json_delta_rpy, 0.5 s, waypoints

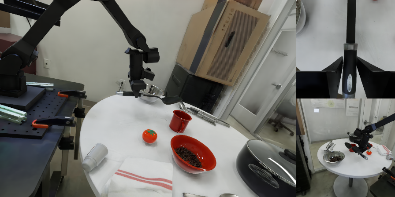R 433 114 103, 25 0 -97, -1 -100 0, 23. Camera 273 -514 359, 31 87 -37, 93 -21 29

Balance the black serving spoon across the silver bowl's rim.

{"arm": {"position": {"x": 46.7, "y": 101.2, "z": 7.4}, "rotation": {"roll": 0.0, "pitch": -1.3, "yaw": 18.2}, "grip": 0.00}}
